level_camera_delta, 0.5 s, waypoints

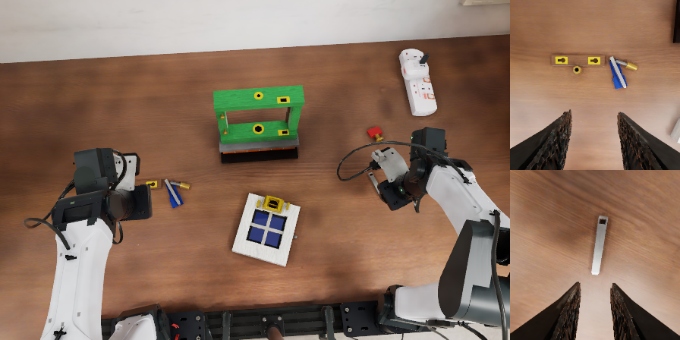R 322 860 268, -5 99 14, 88 -3 47, 30. L -261 767 224, -3 94 35, 100 0 7, 48. Camera 909, 0 93 36, 100 1 0

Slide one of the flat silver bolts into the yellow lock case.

R496503509506513506499 L500500500500500500499
